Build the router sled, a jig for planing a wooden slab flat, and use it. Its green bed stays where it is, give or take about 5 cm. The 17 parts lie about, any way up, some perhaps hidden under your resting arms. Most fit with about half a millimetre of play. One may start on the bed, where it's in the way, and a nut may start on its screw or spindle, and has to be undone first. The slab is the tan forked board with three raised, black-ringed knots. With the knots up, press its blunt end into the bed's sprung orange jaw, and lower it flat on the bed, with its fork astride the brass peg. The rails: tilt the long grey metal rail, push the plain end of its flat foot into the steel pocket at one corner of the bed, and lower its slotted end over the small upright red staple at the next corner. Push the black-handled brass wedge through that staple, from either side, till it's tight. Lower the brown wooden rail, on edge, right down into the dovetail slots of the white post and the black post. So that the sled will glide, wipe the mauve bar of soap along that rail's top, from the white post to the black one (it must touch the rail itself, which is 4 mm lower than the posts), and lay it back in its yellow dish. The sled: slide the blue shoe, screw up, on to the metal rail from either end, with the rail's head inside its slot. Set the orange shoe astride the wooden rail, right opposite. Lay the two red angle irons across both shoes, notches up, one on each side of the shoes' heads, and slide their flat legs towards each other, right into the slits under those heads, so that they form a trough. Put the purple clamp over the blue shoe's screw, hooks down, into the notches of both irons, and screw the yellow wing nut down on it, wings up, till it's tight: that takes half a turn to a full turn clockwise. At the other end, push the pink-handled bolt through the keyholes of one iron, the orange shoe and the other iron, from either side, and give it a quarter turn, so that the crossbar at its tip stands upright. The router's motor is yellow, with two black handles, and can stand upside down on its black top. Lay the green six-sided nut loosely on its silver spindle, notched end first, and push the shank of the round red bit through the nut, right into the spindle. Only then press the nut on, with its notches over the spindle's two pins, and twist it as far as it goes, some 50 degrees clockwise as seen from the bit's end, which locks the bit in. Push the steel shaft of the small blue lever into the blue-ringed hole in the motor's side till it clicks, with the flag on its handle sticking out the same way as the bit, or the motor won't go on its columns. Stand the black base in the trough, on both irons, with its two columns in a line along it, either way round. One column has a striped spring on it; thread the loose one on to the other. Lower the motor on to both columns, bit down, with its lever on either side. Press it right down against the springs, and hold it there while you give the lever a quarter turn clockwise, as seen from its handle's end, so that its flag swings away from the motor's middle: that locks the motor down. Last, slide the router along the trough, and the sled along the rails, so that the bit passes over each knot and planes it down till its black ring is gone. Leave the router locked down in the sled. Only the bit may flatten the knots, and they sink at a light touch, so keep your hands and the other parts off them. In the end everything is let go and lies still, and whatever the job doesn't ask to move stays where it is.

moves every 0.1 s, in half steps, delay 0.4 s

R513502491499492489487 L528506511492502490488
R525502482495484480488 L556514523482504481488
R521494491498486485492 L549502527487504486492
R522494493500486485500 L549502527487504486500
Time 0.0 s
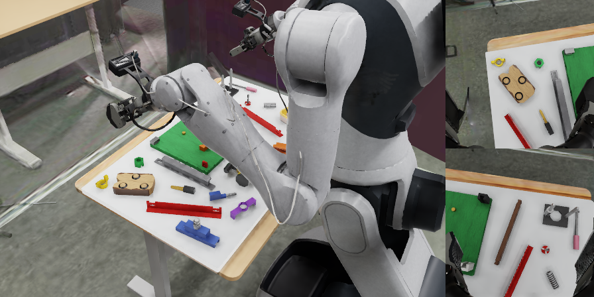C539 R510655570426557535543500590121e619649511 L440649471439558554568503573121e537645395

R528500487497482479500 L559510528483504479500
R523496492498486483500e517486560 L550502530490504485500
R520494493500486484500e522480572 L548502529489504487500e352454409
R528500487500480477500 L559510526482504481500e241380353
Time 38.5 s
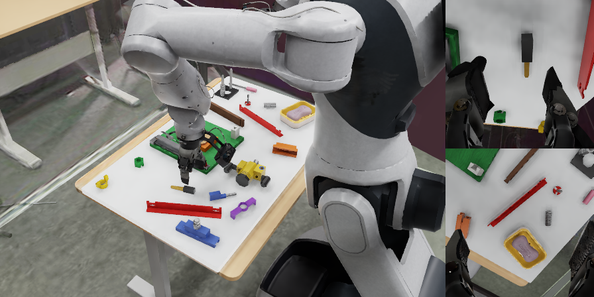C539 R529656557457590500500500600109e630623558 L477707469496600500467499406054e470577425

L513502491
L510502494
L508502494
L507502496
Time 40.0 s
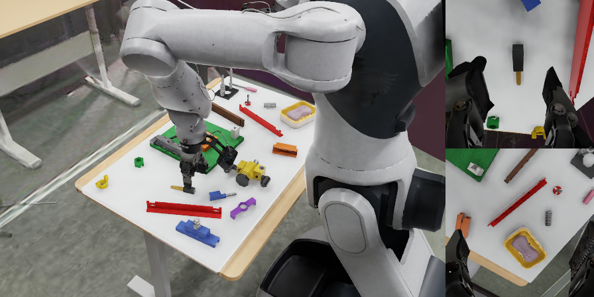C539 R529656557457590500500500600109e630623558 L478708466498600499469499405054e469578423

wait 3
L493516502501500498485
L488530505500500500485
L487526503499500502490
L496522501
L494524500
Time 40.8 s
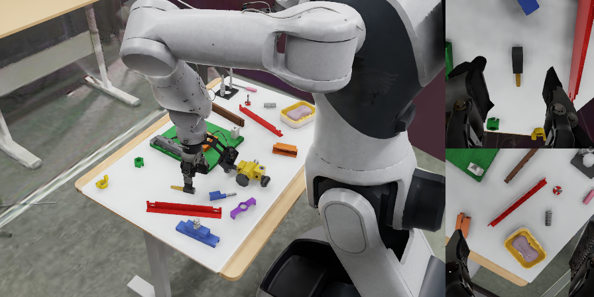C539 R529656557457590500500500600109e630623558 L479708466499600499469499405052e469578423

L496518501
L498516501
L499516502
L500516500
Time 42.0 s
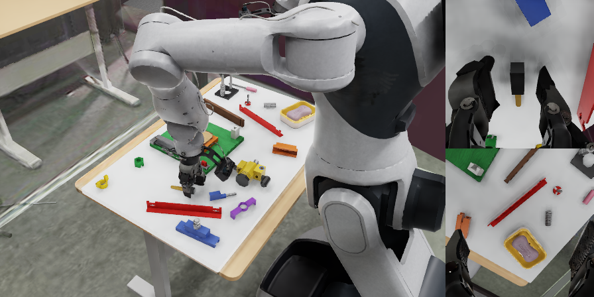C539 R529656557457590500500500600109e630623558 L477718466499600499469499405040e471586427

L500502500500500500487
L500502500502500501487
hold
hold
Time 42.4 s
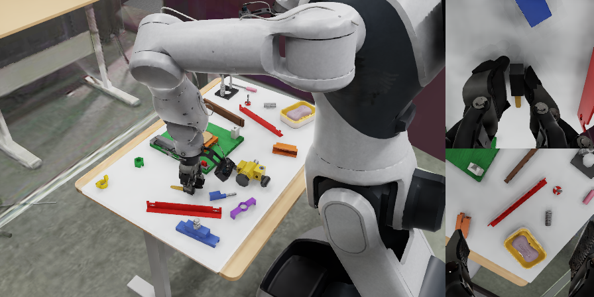C539 R529656557457590500500500600109e630623558 L477719466500600499469499405014e471586427

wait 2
L499472504500498500490
L500444506500496500490
L506444531501482502490
L514462547503468503490
L525476554504464499490
L527482548502462499490
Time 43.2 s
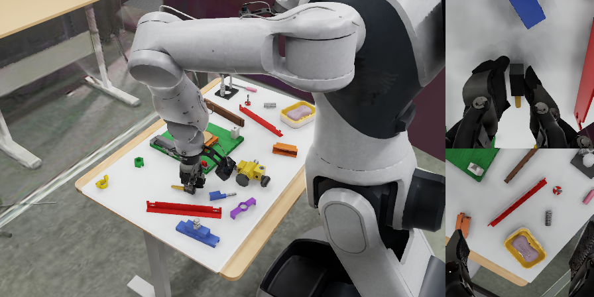C539 R529656557457590500500500600109e630623558 L478716466500600498470498405014e471585426

L524484550500462500490
L524482552500462500490
L524482552502462501490
L524484550502464501490
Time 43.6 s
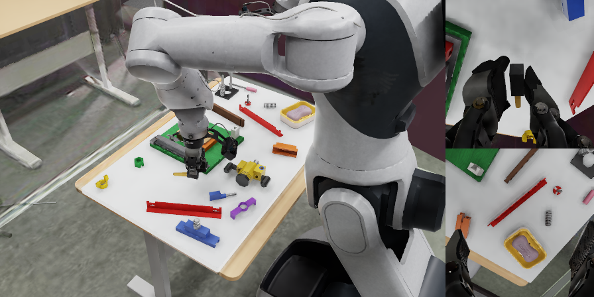C539 R529656557457590500500500600109e630623558 L480708473499600499492499400014e470583425

L524486550502464499490e511504530
L524484550502462499490e513504530
L518488550501462502490
L520494551501462502490
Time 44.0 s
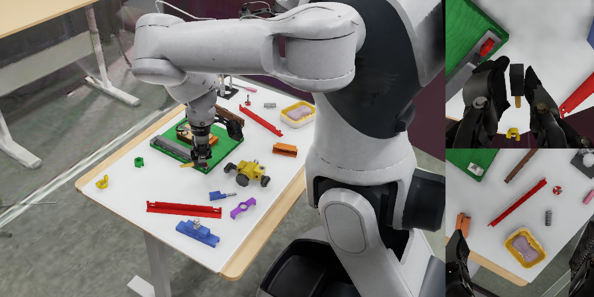C539 R529656557457590500500500600109e630623558 L485705482499600498520498402014e472586428

L527500548500464500490
L525502548501464498490
L524502550501462498490
L523502547500462500490
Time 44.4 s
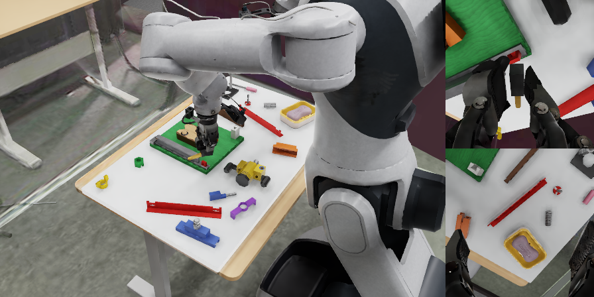C539 R529656557457590500500500600109e630623558 L490702492499600499546499411014e474588434

L517502529500478500490
L510516517500488500490e513528505
L505526514500490500490e515534506
L509528513500490500490
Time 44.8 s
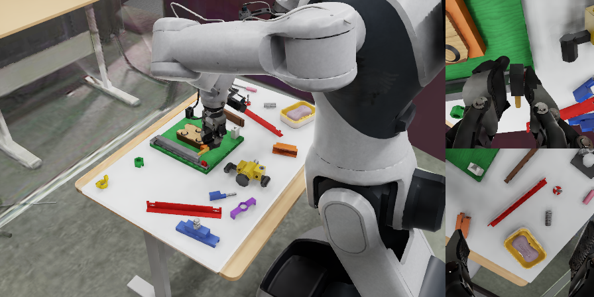C539 R529656557457590500500500600109e630623558 L494703501500600499569499427014e478593439

L507522512500490500490
L504518509500492500490
L502516509500494500490
L504514507500494500490
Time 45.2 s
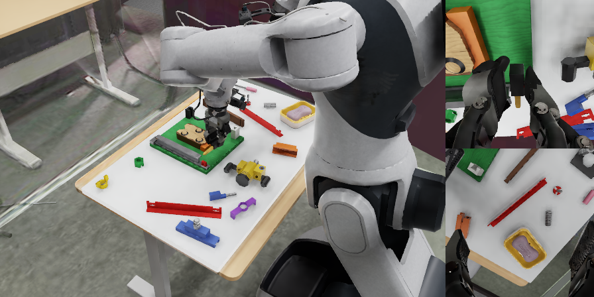C539 R529656557457590500500500600109e630623558 L496706504500600498575499434014e481597442

L504514507
L504512507500494500490
L502510507
L503506503
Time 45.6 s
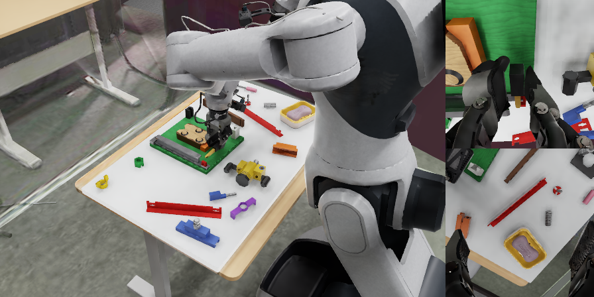C539 R529656557457590500500500600109e630623558 L497710506500600498579499438014e484601444

hold
hold
hold
L496504499
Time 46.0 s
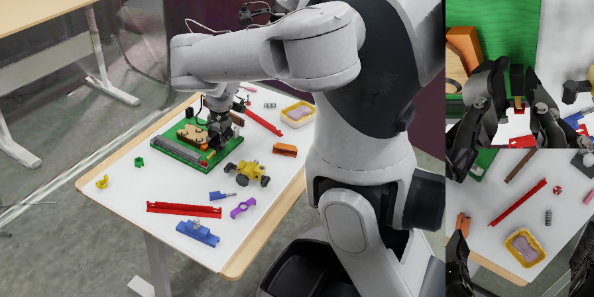C539 R529656557457590500500500600109e630623558 L498712507500600498580499440014e485602445

L493506494502498499490
L492508490
L492510490
L498506493
L499502496
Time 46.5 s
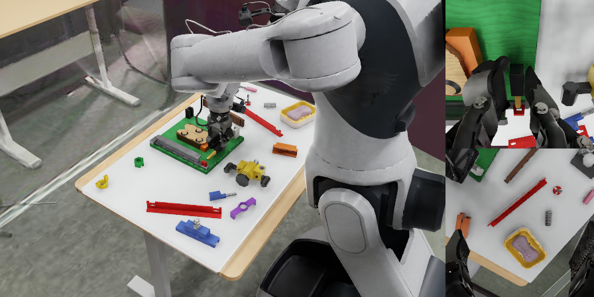C539 R529656557457590500500500600109e630623558 L498712507500600499581499441014e486603445

hold
hold
hold
L495500495
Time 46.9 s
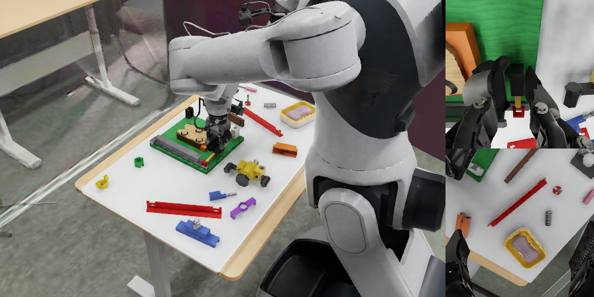C539 R529656557457590500500500600109e630623558 L497713506501600499581499441014e485603444

L494500492
L492500492
L493500494
L493500494
L493498494
L491498494
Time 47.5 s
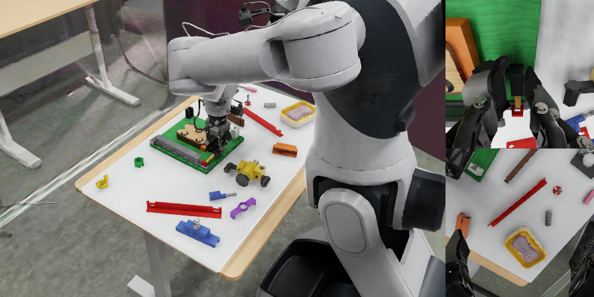C539 R529656557457590500500500600109e630623558 L497714505501600499581499441014e484603443

L491500494
L494500492
L494498492
L497498495
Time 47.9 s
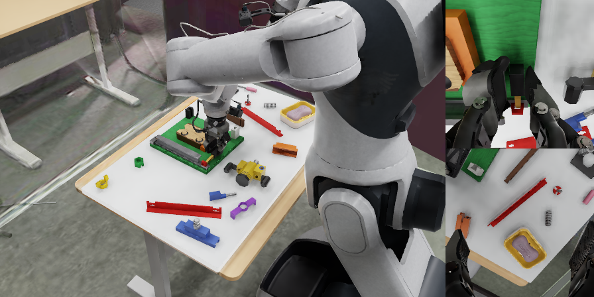C539 R529656557457590500500500600109e630623558 L496714503501600499581499441014e483603442

L498500499
hold
hold
L495500495
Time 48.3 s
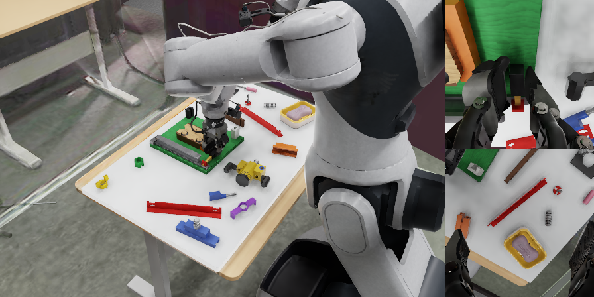C539 R529656557457590500500500600109e630623558 L494714502500600499581499441014e483602441

L492500492
L491500487
L490500489
L490500489
L490498489
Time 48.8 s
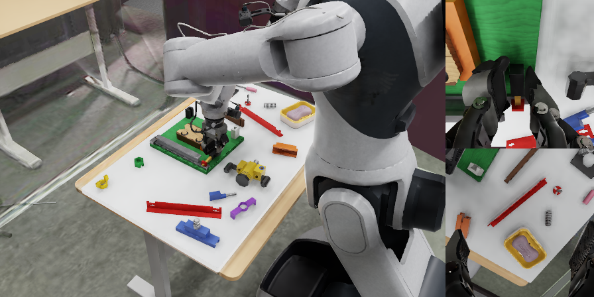C539 R529656557457590500500500600109e630623558 L494714501501600499581499441014e482602440

L494498492
L495498497
L495500497
L495500497
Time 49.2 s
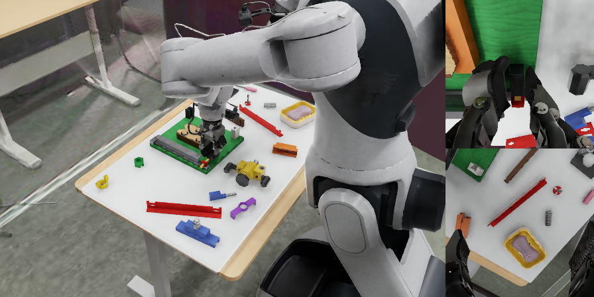C539 R529656557457590500500500600109e630623558 L493714499501600499581499441014e481602438

L497500497
L497500497
L495500497
L495500497
L497500497500502500526
L497500497500502500526
L497498497500500500521
L498498499500500500505
hold
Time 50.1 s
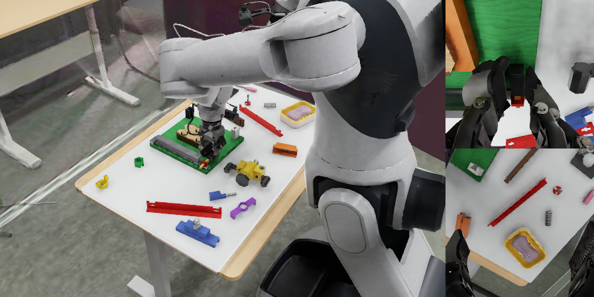C539 R529656557457590500500500600109e630623558 L492714499501600500581499441015e481602438

hold
hold
L495470505501496498540
L493440511501492498540
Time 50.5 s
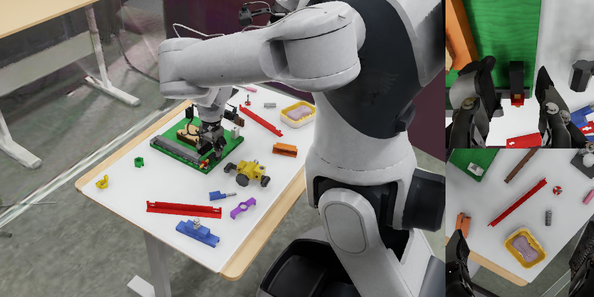C539 R529656557457590500500500600109e630623558 L492714498501600500581499441038e480601437

Re511468521 L492450514502494499540
Re514458526 L480458520506488493540
R505500505 L465456522507476487528
L460458525506478491514
Re509466519 L459458522506478491500
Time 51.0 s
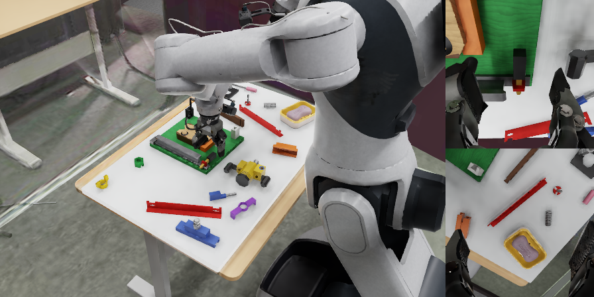C539 R529656557457590500500501600109e630622559 L491707499502600499582498443074e478598436

Re510458523 L460452525505474487500
R504500507 L459458522504476491500e494498484
R488518482499506496460 L465462524506480491500e495502486
R474536458496512493460e456522503 L470462521507478487500
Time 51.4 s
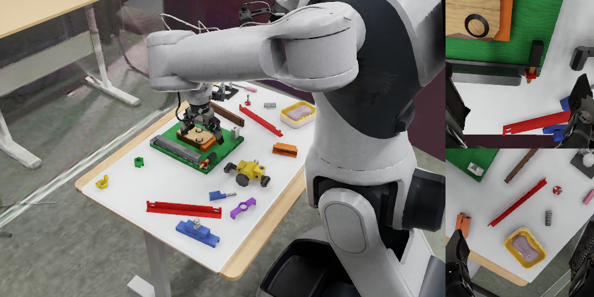C539 R529656557457590500500501600109e631618562 L486700503509600504589494454108e476595433

R466542439492510492472e443526504 L461460521505476489500
R464538447494510492491 L461458523505476489500
R463538445494512492500 L462454525507476489500
R463540443491512494500 L461456523507476489500
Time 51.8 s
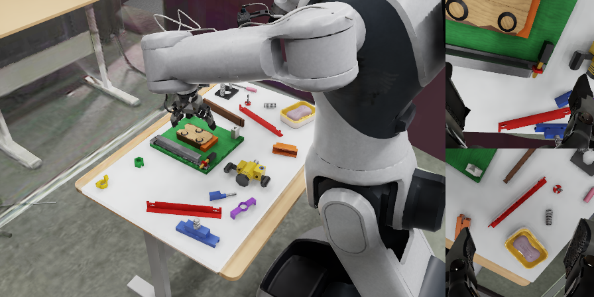C539 R528659555459591501504501600088e629615564 L479691507516598509594488469108e475594431

R462540440491512494500e438514498 L459456522507476489500
R463542443492512492500e435506502 L459456522505476489500
R464538449496510491500 L461456523505476489500
R464538447496512491500 L462456525507476489500
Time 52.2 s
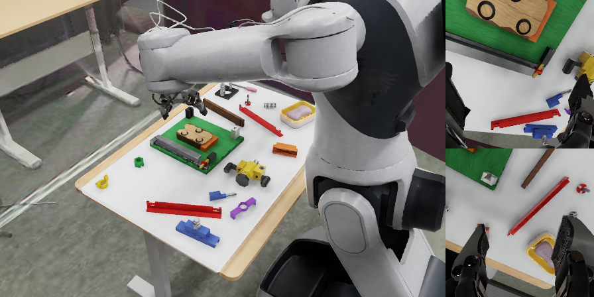C539 R521667545465593501514504599070e618621563 L473683512522596516597481484108e474592430

R464540441494512492500 L462456525507478489500
R464540441492512492500e440508486 L463456523505478489500
R465542443492512492500e438502486 L463454523505476489500
R463540451496510493500 L462454525507476489500
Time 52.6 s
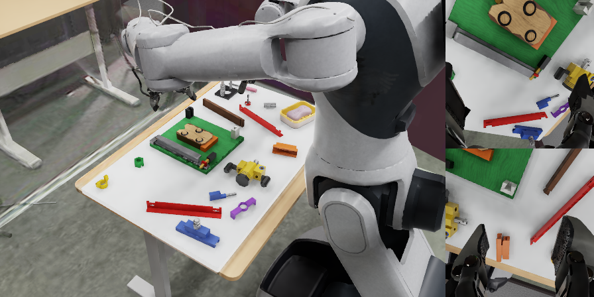C539 R515675535470595500524507597070e606624561 L465675516526593524596473500108e473591430

R466540448494512490500 L462456525507478489500
R465540443494512490500 L463456523505476489500
R463540443494512492500 L463454523505476489500
R465540443494512492500 L463454523507476489500
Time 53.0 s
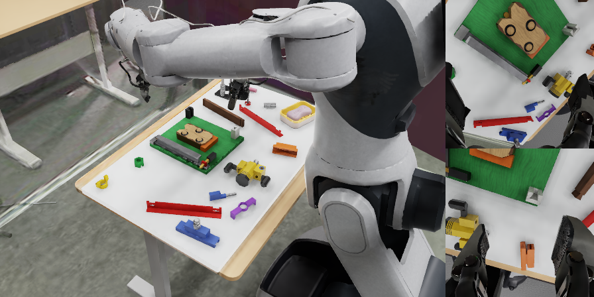C539 R508684525476597498534510594070e595628557 L458666520529590532593465514108e474589432

R467542444494514492500e450510456 L478474515503486495500
R468542442492514490500e449508451 L492490506
R470536449494510490500 L503498503
R477522463497506495500
